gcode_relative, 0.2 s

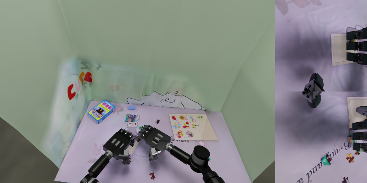R 363 -79 30, -14 -11 -98, -97 -18 15, 114, tips -111 -40 144, -164 -176 130, -135 -193 126, -109 -213 118. L 335 60 40, -25 3 -97, 96 14 -24, 94, tips -109 49 141, -143 154 131, -118 174 128, -93 194 124. Base. Camera 44 0 885, 71 0 -71, 0 -100 1

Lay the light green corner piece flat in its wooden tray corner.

T1 G91 G1 X-0.4 Y0.9 Z-0.4 A-0.1 B-0.1 C0.0 S114.0
T2 G91 G1 X1.4 Y-0.1 Z0.7 A0.0 B-0.2 C0.1 S93.8
